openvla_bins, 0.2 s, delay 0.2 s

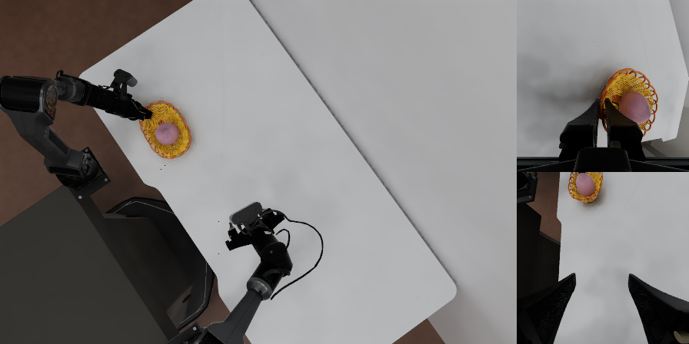R -34 125 1163, -37 -31 88, 86 -47 19, 77. L -329 -174 1289, 60 13 79, 71 38 -59, 8. Camera 1299, 0 -10 -99

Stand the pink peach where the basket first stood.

128 128 128 128 128 128 199 128 128 128 127 128 128 82
